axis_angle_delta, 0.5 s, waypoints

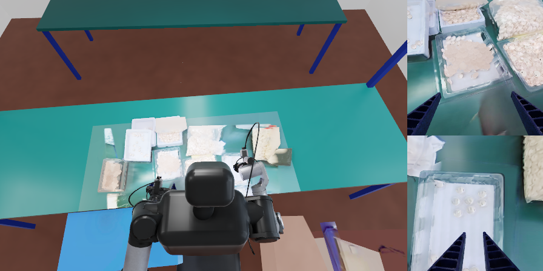R 351 -240 76, 48 4 -88, 5 -100 -2, 27. L 250 225 110, 82 -12 -56, -15 -99 -1, 103. Camera -128 -11 1390, 47 0 -88, -2 -100 -1

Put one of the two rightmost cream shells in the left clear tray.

right position: 7.4 -1.4 -2.6; rotation: -0.10 0.97 -0.24 14.0; gripper: 2.6
